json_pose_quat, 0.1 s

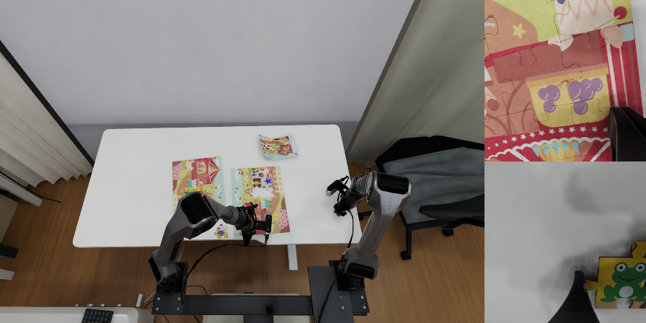R 267 -373 14, -1 0 -100, 61 -79 0, 58. L 179 18 15, 10 -17 -98, -98 12 -13, 0. Camera -142 33 1144, 50 2 -87, -1 -100 -2
{"right": {"position": [0.267, -0.373, 0.014], "rotation": [0.000, 0.947, 0.322, -0.004], "gripper": 0.058}, "left": {"position": [0.179, 0.018, 0.015], "rotation": [0.016, 0.654, -0.750, 0.098], "gripper": 0.000}}

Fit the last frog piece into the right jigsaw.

{"right": {"position": [0.277, -0.348, 0.035], "rotation": [0.001, 0.929, 0.370, -0.001], "gripper": 0.056}, "left": {"position": [0.174, 0.024, 0.002], "rotation": [0.014, 0.653, -0.752, 0.082]}}
